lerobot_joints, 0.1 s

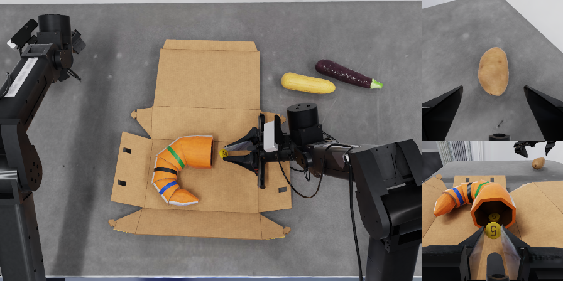R joints 16 122 60 16 -65 -42, 368 -37 42, 4 95 -30, 100 -5 -1, 21. L joints 3 137 116 -30 -26 -44, 599 396 70, 54 45 -71, 76 -62 19, 85. Camera -15 -15 848, 46 2 -89, 2 -100 -1
{"right_j1.pos": 15.9, "right_j2.pos": 121.6, "right_j3.pos": 59.9, "right_j4.pos": 15.6, "right_j5.pos": -65.2, "right_j6.pos": -42.3, "right_grip.pos": 24, "left_j1.pos": 2.5, "left_j2.pos": 136.5, "left_j3.pos": 115.7, "left_j4.pos": -29.6, "left_j5.pos": -25.8, "left_j6.pos": -44.2, "left_grip.pos": 97}

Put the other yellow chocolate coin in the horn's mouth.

{"right_j1.pos": 17.1, "right_j2.pos": 122.2, "right_j3.pos": 60.2, "right_j4.pos": 17.7, "right_j5.pos": -63.8, "right_j6.pos": -40.0, "right_grip.pos": 0, "left_j1.pos": 2.5, "left_j2.pos": 136.5, "left_j3.pos": 115.7, "left_j4.pos": -29.6, "left_j5.pos": -25.8, "left_j6.pos": -44.2, "left_grip.pos": 98}
